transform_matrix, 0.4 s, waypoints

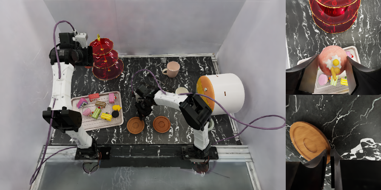R 210 28 30, -6 44 -89, 57 -72 -39, 6. L 422 308 311, 72 -8 -69, -9 -100 3, 46. Camera -168 -4 953, 51 2 -86, 0 -100 -2
right matrix: 0.818 0.572 -0.056 0.210 0.534 -0.720 0.443 0.028 0.214 -0.393 -0.895 0.030; gripper: 0.006
left matrix: 0.692 -0.087 0.717 0.422 -0.039 -0.996 -0.083 0.308 0.721 0.030 -0.692 0.311; gripper: 0.046

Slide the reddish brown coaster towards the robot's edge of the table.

right matrix: 0.818 0.575 -0.001 0.211 0.499 -0.710 0.497 0.037 0.285 -0.408 -0.868 0.023; gripper: 0.000
left matrix: 0.620 -0.243 0.746 0.485 -0.131 -0.970 -0.206 0.304 0.774 0.030 -0.633 0.307; gripper: 0.001
